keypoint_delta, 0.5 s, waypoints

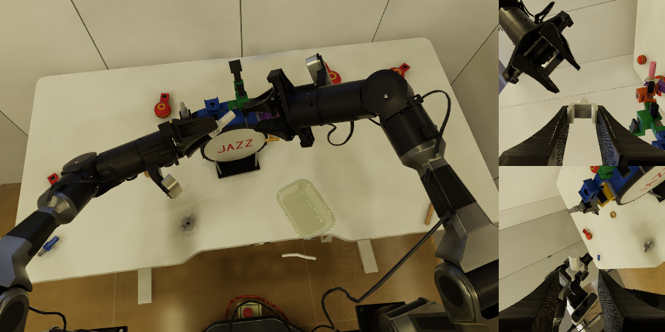R 9 529 346, -82 54 20, 44 81 -38, 38. L -73 557 338, 91 -3 41, -6 98 19, 26. Camera 868, 0 90 43, 100 1 0

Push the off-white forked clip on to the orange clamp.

R500501501497496502501503498 L502502504501475496498526506
